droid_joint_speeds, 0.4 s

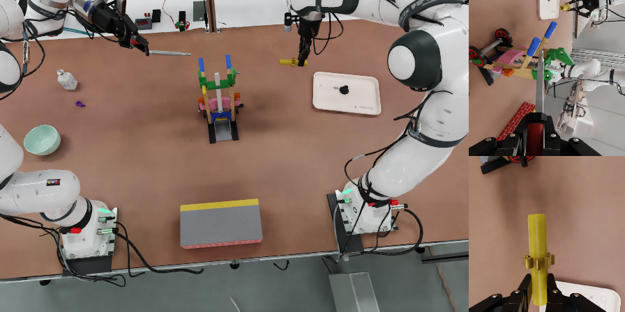R joints 30 12 -14 -109 10 108 -67, 509 -337 228, -23 5 -97, 96 -17 -24, 21. L joints 2 20 -10 -96 -53 79 24, 496 242 371, -50 -77 -39, -7 -41 91, 22. Camera -264 -18 1050, 42 -2 -91, -8 -100 -1

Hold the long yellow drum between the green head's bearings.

[0.19, 0.03, 0.16, 0.35, -0.08, -0.17, 0.26, 1.00, 0.00, 0.00, 0.00, 0.00, 0.00, 0.00, 0.00, 1.00]
